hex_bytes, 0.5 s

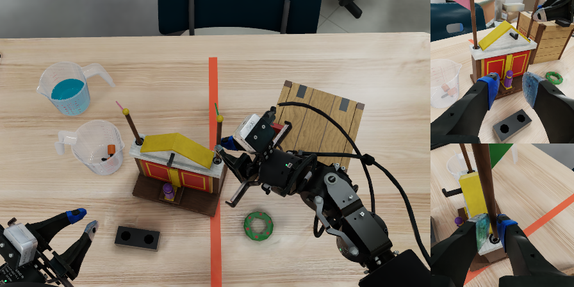R 10 678 315, -74 41 53, 58 0 81, 7. L -193 682 193, 67 9 73, 74 -9 -67, 24. Camera 865, 0 90 43, 100 0 0

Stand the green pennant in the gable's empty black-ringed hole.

76A7E08348107FD7FCFFF800800800800800800BB7
